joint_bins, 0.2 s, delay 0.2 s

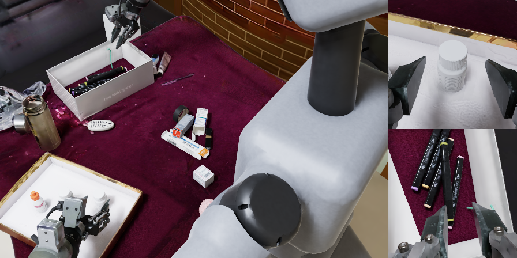R joints -127 -64 67 56 69 -10 -44, 743 -188 153, 39 29 -87, 92 -21 34, 27. L joints 123 5 -54 -106 -63 -19 33, 403 227 63, 42 -80 -43, -88 -47 1, 58. Camera -109 495 899, 41 -53 -74, -79 -61 0

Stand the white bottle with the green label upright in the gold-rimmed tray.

128 128 128 128 128 128 128 79 126 109 99 124 132 154 153 167
